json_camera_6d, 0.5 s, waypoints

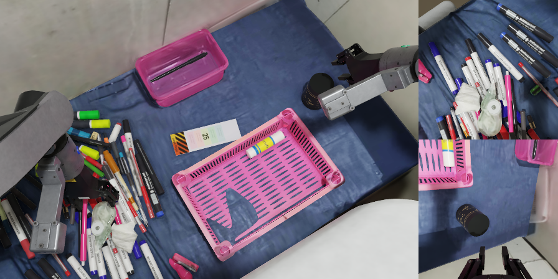R 261 -138 833, -28 -13 95, -44 -86 -24, 25. L -221 121 818, 10 55 83, -100 5 8, 58. Camera 900, 0 -35 -94
{"right": {"position": [0.261, -0.138, 0.833], "rotation": [-0.851, 0.490, -0.187, -0.443, -0.863, -0.245], "gripper": 0.025}, "left": {"position": [-0.221, 0.121, 0.818], "rotation": [0.002, 0.836, -0.549, -0.995, 0.054, 0.080], "gripper": 0.058}}

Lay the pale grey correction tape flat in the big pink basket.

{"right": {"position": [0.261, -0.138, 0.833], "rotation": [-0.851, 0.490, -0.186, -0.443, -0.862, -0.245], "gripper": 0.023}, "left": {"position": [-0.217, 0.152, 0.861], "rotation": [-0.001, 0.843, -0.539, -0.996, 0.050, 0.080], "gripper": 0.057}}
